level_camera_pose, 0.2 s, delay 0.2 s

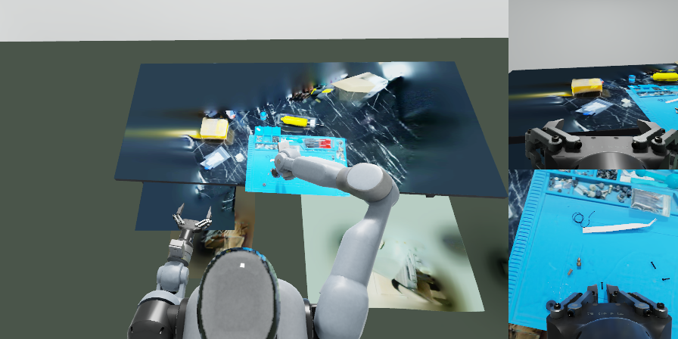R 98 1264 627, -4 96 28, 99 0 13, 13. L -238 1157 450, 15 26 95, 99 2 -16, 103. Camera 1286, -1 89 46, 100 1 0
R525816407496596528599500513013 L441789363515526595599502484103

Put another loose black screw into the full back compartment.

R525817407496596528599500513014
